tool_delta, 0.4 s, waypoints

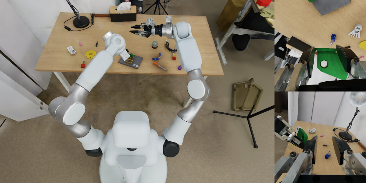R -27 606 762, -96 17 24, 19 -23 95, 29. L -117 700 720, -6 70 72, -78 41 -47, 40. Camera 877, 1 88 48, 100 -1 0

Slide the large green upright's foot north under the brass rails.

R500500500500500500501 L491468499510480547488
